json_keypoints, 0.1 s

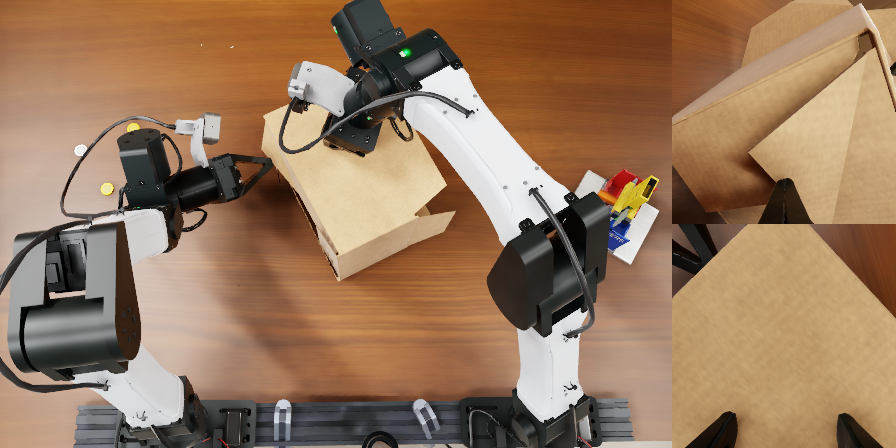R 405 29 160, 15 37 -92, 95 -30 3, 49. L 379 140 94, 45 -85 -29, -29 -44 85, 0. Camera 29 37 896, 30 -1 -95, -1 -100 0
{"right": {"points": [387.3, -14.8, 270.6, 372.5, 39.7, 159.3, 437.8, 19.0, 161.6]}, "left": {"points": [325.1, 242.1, 128.2, 375.7, 136.0, 102.1, 381.5, 144.9, 85.1]}}

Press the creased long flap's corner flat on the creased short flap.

{"right": {"points": [386.7, -11.9, 259.3, 367.1, 41.2, 148.0, 433.2, 21.0, 148.3]}, "left": {"points": [331.9, 249.5, 136.0, 384.3, 143.6, 112.6, 390.5, 152.3, 95.8]}}
